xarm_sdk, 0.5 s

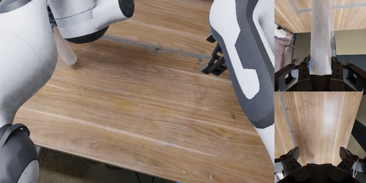R 549 -97 366, -1 35 -94, -100 0 1, 85. L 611 379 295, 13 82 -56, -99 14 -2, 38. Camera 115 -26 1042, 40 10 -91, 24 -97 0
right.set_servo_cartesian([548.8, -97.5, 366.2, 179.5, 20.5, -90.4])
right.set_gripper_position(849)
left.set_servo_cartesian([610.6, 378.9, 294.8, -178.0, 55.9, -96.4])
left.set_gripper_position(378)

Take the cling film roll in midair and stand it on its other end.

right.set_servo_cartesian([550.8, -99.8, 365.2, 179.9, 20.3, -90.6])
right.set_gripper_position(847)
left.set_servo_cartesian([617.5, 418.6, 256.5, -178.1, 66.0, -97.6])
left.set_gripper_position(2)
